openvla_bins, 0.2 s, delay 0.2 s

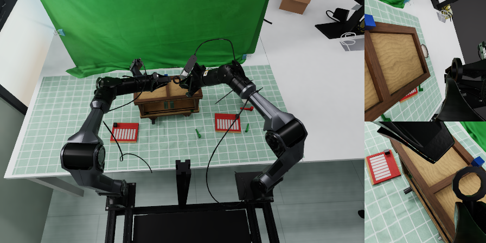R 6 -153 844, -65 3 76, 41 -83 38, 13. L -65 -159 815, 85 -20 49, 46 -18 -87, 31. Camera 951, 1 -48 -88

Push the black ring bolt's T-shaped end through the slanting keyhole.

128 128 128 128 129 129 0 132 127 131 128 128 128 82
